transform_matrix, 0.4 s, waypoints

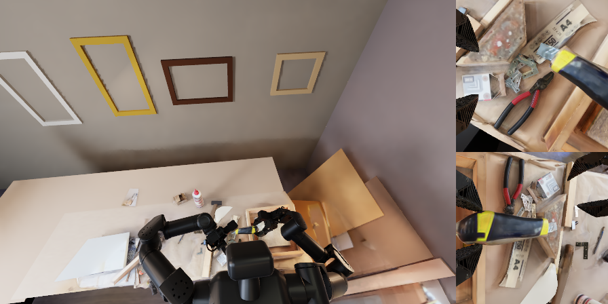R 339 -112 145, -1 57 -82, 100 1 0, 45. L 260 92 130, 5 -13 -99, -85 -52 3, 58. Camera -49 58 1336, 66 -3 -75, -7 -100 -2
right matrix: -0.007 1.000 -0.008 0.339 0.820 0.010 0.572 -0.112 0.572 -0.003 -0.820 0.145; gripper: 0.045
left matrix: 0.523 -0.851 0.046 0.260 -0.842 -0.524 -0.126 0.092 0.132 0.027 -0.991 0.130; gripper: 0.058

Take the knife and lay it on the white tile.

right matrix: -0.007 1.000 -0.007 0.339 0.821 0.010 0.571 -0.112 0.571 -0.002 -0.821 0.145; gripper: 0.000
left matrix: 0.616 -0.788 0.001 0.215 -0.788 -0.616 -0.005 0.099 0.004 0.002 -1.000 0.076
